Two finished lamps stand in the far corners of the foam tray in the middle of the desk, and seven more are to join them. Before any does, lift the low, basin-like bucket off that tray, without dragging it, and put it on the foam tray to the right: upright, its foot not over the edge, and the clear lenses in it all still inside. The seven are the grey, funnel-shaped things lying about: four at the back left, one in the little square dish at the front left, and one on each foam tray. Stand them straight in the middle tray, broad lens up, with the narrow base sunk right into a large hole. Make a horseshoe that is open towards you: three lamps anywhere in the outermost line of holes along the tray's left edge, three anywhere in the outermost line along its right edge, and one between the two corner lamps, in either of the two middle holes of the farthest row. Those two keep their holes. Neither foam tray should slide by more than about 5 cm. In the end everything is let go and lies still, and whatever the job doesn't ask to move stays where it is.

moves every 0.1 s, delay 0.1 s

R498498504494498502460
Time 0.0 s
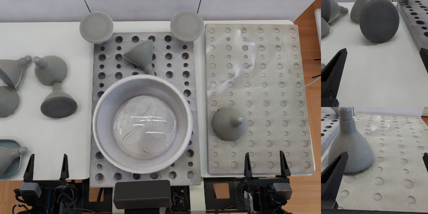C578 R581687256495502600600495505098 L416694253498508600600500502097

R495496508488496504460
R491494511482494505461
R490496514478493506480
R488496515477493506491
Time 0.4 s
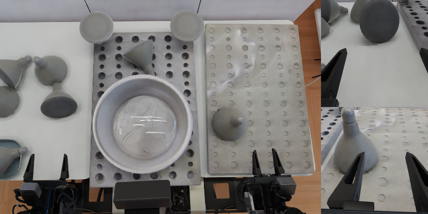C578 R580684258492514599600501508050 L416694253498508600600500502097

R483497515476491505500
R483496515476493505500
R482496515477494505500
R481496515477496505500
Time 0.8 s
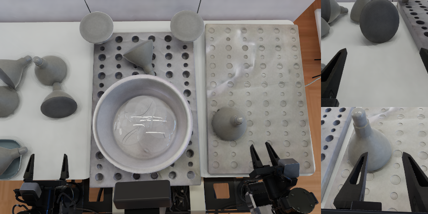C578 R575681262482539590598512514045 L416694253498508600600500502097

R477496514476496504500
R465496512476490503500
R464495512476492502500
R466497512476496501500
